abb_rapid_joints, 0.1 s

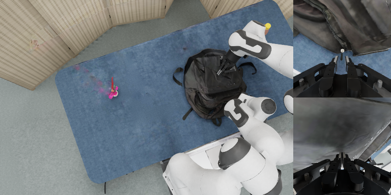R joints 6 21 -7 -123 34 113 9, 457 -157 97, -38 48 -79, -92 -29 27, 1. L joints -84 18 18 -139 -10 164 -146, 230 -219 60, 9 -10 -99, 68 -72 14, 17. Camera 248 360 1383, 15 -5 -99, -31 -95 0
T_ROB_R: MoveAbsJ [5.6,21.2,-6.9,-122.9,33.8,113.0,8.7], vmax, fine, tool0;
T_ROB_R: g_MoveTo 1.4;
T_ROB_L: MoveAbsJ [-83.8,18.3,17.7,-139.1,-10.4,163.9,-146.1], vmax, fine, tool0;
T_ROB_L: g_MoveTo 17.2;

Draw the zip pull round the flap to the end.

T_ROB_R: MoveAbsJ [5.5,25.2,-6.3,-121.9,35.0,115.7,6.9], vmax, fine, tool0;
T_ROB_R: g_MoveTo 0.0;
T_ROB_L: MoveAbsJ [-84.2,18.6,18.3,-139.0,-9.9,163.6,-146.5], vmax, fine, tool0;
T_ROB_L: g_MoveTo 0.2;
